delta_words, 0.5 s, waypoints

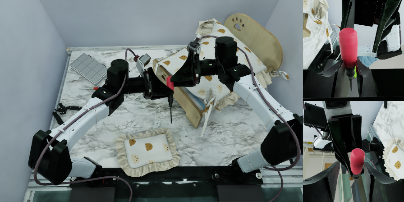R 74 616 443, -99 16 2, 16 95 26, 47. L 52 639 407, 97 13 18, 17 -96 -23, 20. Camera 957, -1 87 50, 100 2 0

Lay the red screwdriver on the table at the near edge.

R left 16 down 12 away 10 tipnear 1 cw 3 tipright 1 close 1 L left 1 up 3 tipaway 0 close 20
